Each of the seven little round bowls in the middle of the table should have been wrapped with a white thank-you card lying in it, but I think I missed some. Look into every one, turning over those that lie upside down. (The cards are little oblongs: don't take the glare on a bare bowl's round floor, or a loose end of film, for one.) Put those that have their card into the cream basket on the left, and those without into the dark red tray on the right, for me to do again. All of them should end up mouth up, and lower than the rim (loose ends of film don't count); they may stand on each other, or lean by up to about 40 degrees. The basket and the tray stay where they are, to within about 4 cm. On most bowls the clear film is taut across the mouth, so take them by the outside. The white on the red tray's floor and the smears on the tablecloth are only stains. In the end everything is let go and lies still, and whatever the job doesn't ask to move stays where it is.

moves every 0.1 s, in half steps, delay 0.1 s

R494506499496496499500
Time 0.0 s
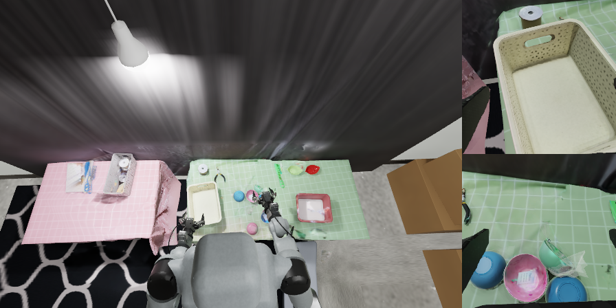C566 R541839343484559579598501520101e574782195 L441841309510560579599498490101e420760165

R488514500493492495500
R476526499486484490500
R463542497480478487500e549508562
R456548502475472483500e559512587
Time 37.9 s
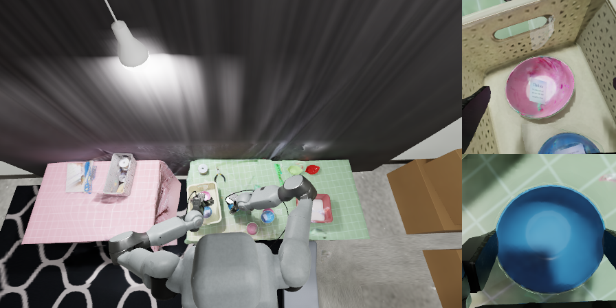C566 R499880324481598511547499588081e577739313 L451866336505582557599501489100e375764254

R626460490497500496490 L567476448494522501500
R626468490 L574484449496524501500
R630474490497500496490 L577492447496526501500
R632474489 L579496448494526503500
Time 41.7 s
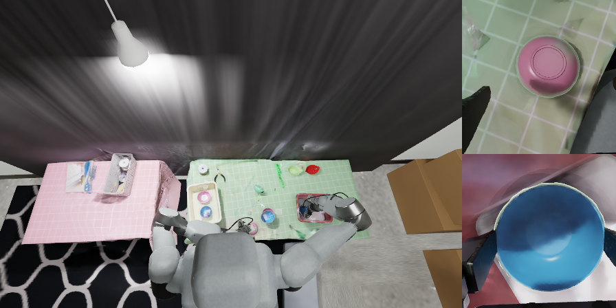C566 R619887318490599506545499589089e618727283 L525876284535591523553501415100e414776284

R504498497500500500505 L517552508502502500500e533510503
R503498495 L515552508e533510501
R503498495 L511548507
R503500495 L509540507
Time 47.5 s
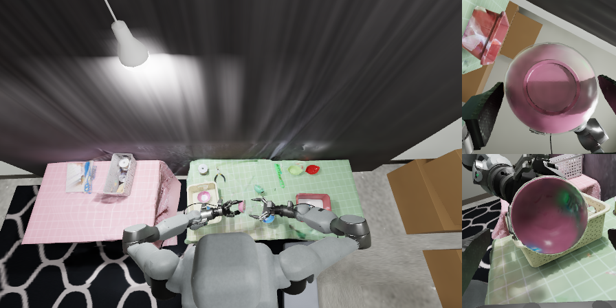C566 R518832313403520515519521596099e622740268 L515833314598500521490413549080e384770263

R461506508
R464506505
R476504501e496522486
R484502500e499522478 Le501488524
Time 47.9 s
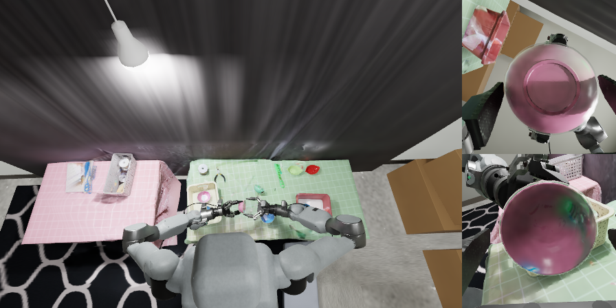C566 R511833314403520515520521596099e620744268 L515833314598500521490413549080e384769264

R496498503500502502460 Le502488526
R504498501500500500460
R504500501500500500470
R502500500500500500482
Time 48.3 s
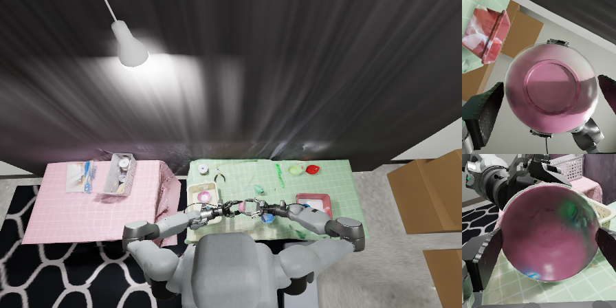C566 R510833314403519516520521596079e620746266 L515833314598500521490413549080e385768267

R502500500500500500482 L498500500500500500522
R502500500500500500482 L496500501500500500522
Re503510479 L484500498500500500518
Re503512477 L473500496500500500506
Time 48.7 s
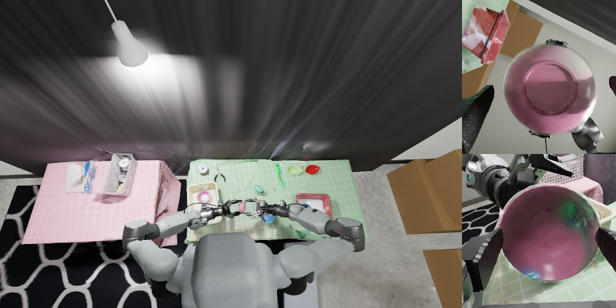C566 R510833314403519515519521596079e621746265 L515832314598500521490413549097e384767267

R518498501 L444502488502502502500e473472498
R532496497 L420502479505502503500e463462493
R564506499498502486490 L451520479520508515500
R589516499497502476490e530458457 L499528480538516523500
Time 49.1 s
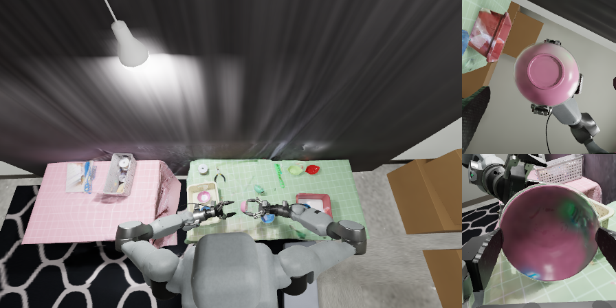C566 R515833314403521516520522596079e622745262 L504834311598502519493411545100e380762266

R613522502495502468490e533448451 L533524489544520524500
R622526505493502465490 L539526492542518524500
R630526506492502461490 L545524490542518524500
R628526506492500461490 L545524488542520526500
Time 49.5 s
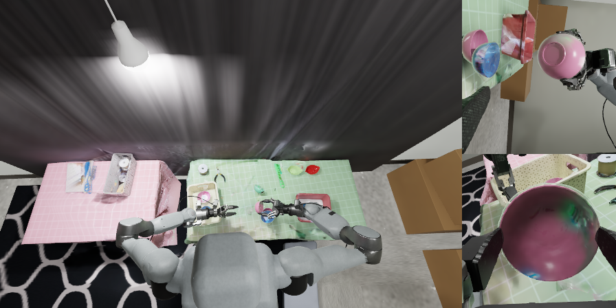C566 R539839313412544515527521594079e628734254 L509840308598516509515402515100e381761270

R628524508493502463490 L545522490542520524500
R629526510494502460490 L545522492544520524500
R632528507494502458490 L547526487542520524500
R631526510492502461490 L547522487542518524500e520508515
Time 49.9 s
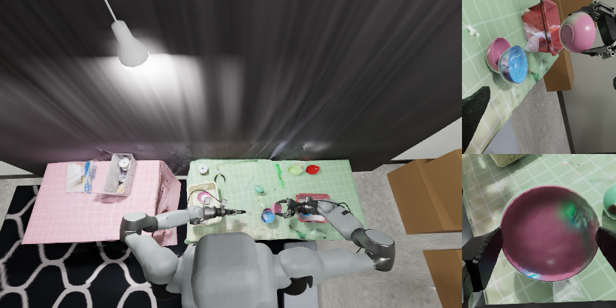C566 R565845314428568513533518593079e631724250 L517847307594534504534408480100e384761276

R635528509492502461490 L545522488544518524500e522510515
R635526513494502460490 L547520489542518522500
R635526511492502461490 L549522487542520524500
R635526511492504461490 L546522485542520524500
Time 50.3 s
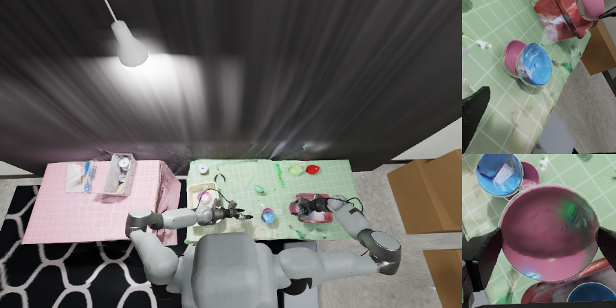C566 R593852314450586509538513591079e632720248 L526853305586550505545428448100e389762280

R635526511494504460490 L546522485542520524500
R635526509494502460490e498516498 L544524486542520524500e546518522
R635526509492502459490e496524503 L546524485542520524500e551522519
R630528508492504461490 L546526483542518524500
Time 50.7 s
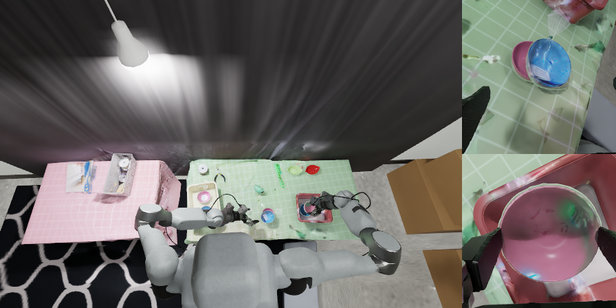C566 R621858315478597505542505591079e632722248 L535858304577563512547458422100e398765287

R606558507494504469490 L544524482538518523500
R586586506495504477490 L538524482535518521500
R544600498496504486490 L529520490529514518500
R523600493497504494490 L521520491523510517500
